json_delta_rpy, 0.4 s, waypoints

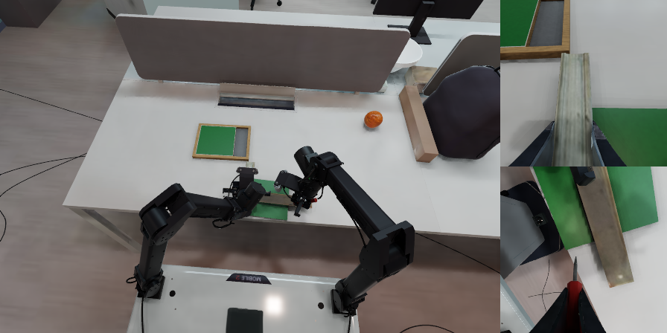R 277 -150 121, -1 14 -99, 93 -37 -6, 14. L 387 25 32, 83 -3 -55, -2 -100 1, 35. Camera -101 -7 934, 53 3 -85, 7 -100 1

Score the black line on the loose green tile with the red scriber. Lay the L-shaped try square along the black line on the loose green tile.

{"right": {"position": {"x": -0.5, "y": 0.0, "z": 0.2}, "rotation": {"roll": -0.1, "pitch": 0.0, "yaw": 0.0}, "grip": 0.00}, "left": {"position": {"x": -0.8, "y": 1.9, "z": -6.2}, "rotation": {"roll": 1.0, "pitch": 0.4, "yaw": -0.2}, "grip": 0.00}}
